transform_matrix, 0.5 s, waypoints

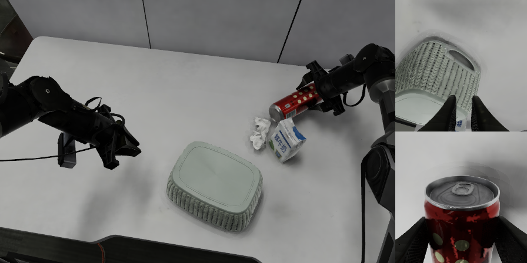R 549 -247 55, 23 32 -92, -68 -62 -39, 57. L 278 144 146, 12 -52 -84, 88 44 -15, 13. Camera 34 -39 710, 48 9 -87, 18 -98 0
right matrix: 0.693 -0.683 0.233 0.549 -0.718 -0.619 0.319 -0.247 -0.073 -0.388 -0.919 0.055; gripper: 0.057
left matrix: -0.452 0.884 0.121 0.278 0.727 0.443 -0.524 0.144 -0.517 -0.149 -0.843 0.146; gripper: 0.013

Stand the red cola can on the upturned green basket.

right matrix: 0.738 -0.374 0.562 0.569 -0.565 -0.797 0.212 -0.201 0.369 -0.474 -0.800 0.134; gripper: 0.016
left matrix: -0.452 0.884 0.121 0.278 0.727 0.444 -0.524 0.144 -0.517 -0.149 -0.843 0.146; gripper: 0.012
